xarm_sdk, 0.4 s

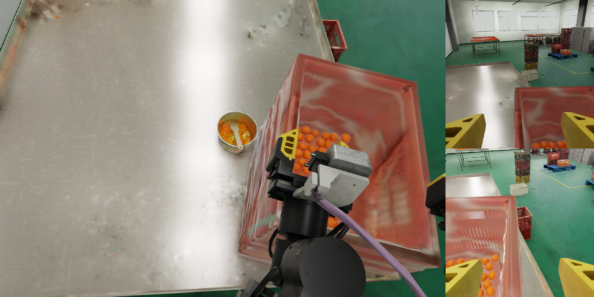R 271 -260 552, 93 -31 -19, -32 -95 2, 60. L 310 27 620, 95 -31 8, -32 -95 2, 60. Camera 147 199 941, 43 -11 -89, -4 -99 10
right.set_servo_cartesian([271.1, -259.8, 551.6, 173.7, -79.0, -12.2])
right.set_gripper_position(536)
left.set_servo_cartesian([310.2, 27.3, 620.0, 17.3, -85.2, 144.3])
left.set_gripper_position(536)

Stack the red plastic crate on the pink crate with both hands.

right.set_servo_cartesian([265.6, -250.2, 550.3, 179.4, -79.0, -15.3])
right.set_gripper_position(543)
left.set_servo_cartesian([321.7, 23.5, 591.7, 81.2, -89.1, 81.0])
left.set_gripper_position(542)
